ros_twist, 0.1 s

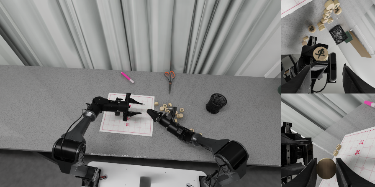R 307 14 120, 54 84 -1, 49 -32 -81, 25. L 307 72 148, 16 -91 -38, 83 -8 55, 41. Camera -116 43 905, 56 3 -82, 6 -100 0

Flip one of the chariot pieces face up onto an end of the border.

right_twist: {linear: {x: 0.002, y: 0.000, z: -0.003}, angular: {x: -0.01, y: 0.03, z: -0.02}}
right_gripper: {position: 0.018}
left_twist: {linear: {x: 0.000, y: 0.000, z: 0.000}, angular: {x: 0.00, y: 0.00, z: 0.00}}
left_gripper: {position: 0.041}
